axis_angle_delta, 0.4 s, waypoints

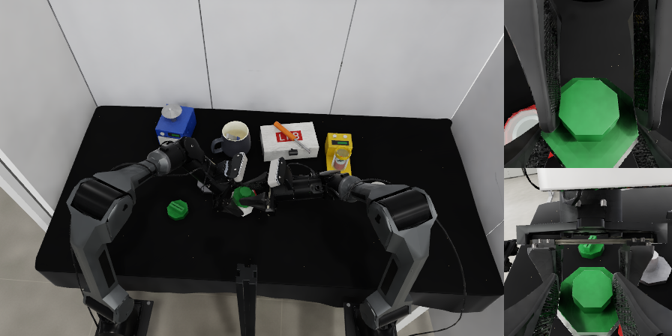R 271 8 128, 5 95 -30, 99 -10 -14, 44. L 271 23 85, -16 -62 -77, -99 12 11, 62. Camera -243 -19 961, 58 1 -81, 2 -100 0

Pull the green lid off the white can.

right position: 0.4 0.0 -0.1; rotation: -0.15 -0.62 -0.77 1.2; gripper: 2.2
left position: 0.0 0.0 0.0; rotation: 0.98 0.12 0.12 0.2; gripper: 5.1
